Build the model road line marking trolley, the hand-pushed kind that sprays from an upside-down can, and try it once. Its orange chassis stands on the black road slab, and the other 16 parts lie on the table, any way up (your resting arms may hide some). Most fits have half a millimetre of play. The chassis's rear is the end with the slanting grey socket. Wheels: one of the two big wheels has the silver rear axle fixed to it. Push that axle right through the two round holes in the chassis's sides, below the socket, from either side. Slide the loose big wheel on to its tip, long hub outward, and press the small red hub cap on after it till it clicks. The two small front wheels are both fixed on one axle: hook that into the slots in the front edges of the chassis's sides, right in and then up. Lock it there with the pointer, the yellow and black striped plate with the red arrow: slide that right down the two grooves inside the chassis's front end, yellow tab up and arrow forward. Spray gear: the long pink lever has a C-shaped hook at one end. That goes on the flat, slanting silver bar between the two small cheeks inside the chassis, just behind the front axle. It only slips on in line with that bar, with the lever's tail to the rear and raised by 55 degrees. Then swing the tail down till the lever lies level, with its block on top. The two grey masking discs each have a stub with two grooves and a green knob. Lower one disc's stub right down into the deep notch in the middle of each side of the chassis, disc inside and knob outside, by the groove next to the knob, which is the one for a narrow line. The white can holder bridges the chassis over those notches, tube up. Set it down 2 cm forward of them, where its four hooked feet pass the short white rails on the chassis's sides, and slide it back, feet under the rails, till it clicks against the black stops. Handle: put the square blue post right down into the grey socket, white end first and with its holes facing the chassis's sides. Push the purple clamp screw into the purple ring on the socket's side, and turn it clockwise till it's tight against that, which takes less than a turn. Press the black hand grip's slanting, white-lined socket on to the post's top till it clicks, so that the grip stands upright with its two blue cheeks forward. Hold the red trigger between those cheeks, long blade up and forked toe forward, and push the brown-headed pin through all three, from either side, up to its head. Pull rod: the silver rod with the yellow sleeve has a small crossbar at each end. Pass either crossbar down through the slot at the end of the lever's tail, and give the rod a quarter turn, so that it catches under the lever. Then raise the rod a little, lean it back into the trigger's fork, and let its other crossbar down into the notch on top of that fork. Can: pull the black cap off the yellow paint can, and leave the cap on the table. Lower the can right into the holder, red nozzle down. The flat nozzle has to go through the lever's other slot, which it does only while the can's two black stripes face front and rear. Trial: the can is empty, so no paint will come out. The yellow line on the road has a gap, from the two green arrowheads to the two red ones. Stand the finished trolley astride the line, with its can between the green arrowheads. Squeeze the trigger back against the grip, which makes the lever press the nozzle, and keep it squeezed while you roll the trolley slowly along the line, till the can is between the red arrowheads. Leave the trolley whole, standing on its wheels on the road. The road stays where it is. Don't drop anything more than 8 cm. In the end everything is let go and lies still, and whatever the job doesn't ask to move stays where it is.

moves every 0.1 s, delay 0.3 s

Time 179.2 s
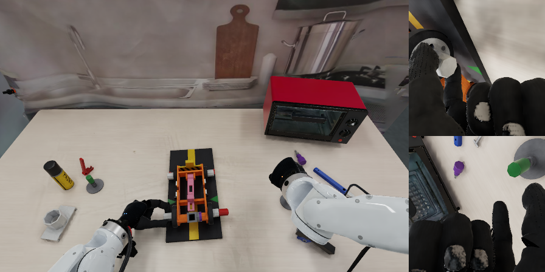C547 R560653335520598500505499400024e611565261 L468665319587549498488525596016e410610210

R505506499500500498500
R506506499
R506506499500500498500
R504504500
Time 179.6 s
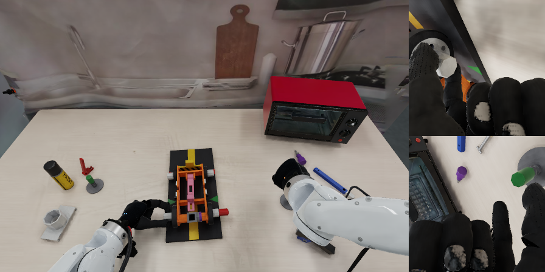C547 R563655335523597501504500400024e611566261 L468665319587549498488525596016e410610210

R501502499
hold
hold
hold
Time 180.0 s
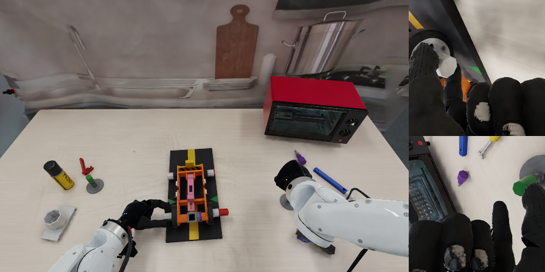C547 R565656335525597501504500400025e610566261 L468665319587549498488525596016e410610210

hold
R500508499500501500500
R502513499
R503514499
R502508500
R502507500
R502507500
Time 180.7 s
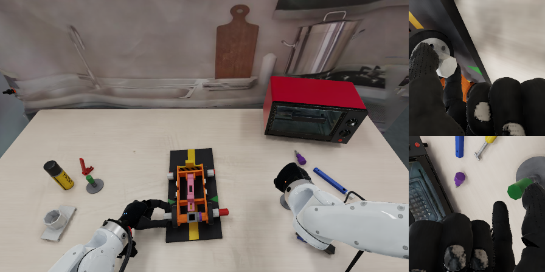C547 R565660335525597501503501400025e610567261 L468665319587549498488525596016e410610210

R502507500
R502507500
R502507500
R503508500
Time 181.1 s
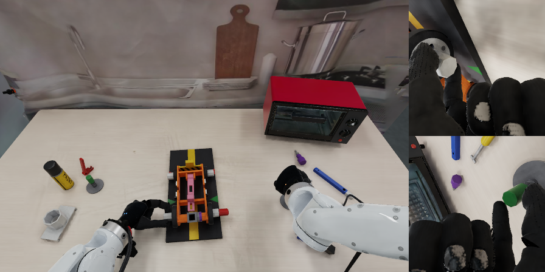C547 R566662335525597501503500400025e609569262 L468665319587549498488525596016e410610210

R502505500
R501502500499501500474
R500500500499501500474
R500500501500500500491
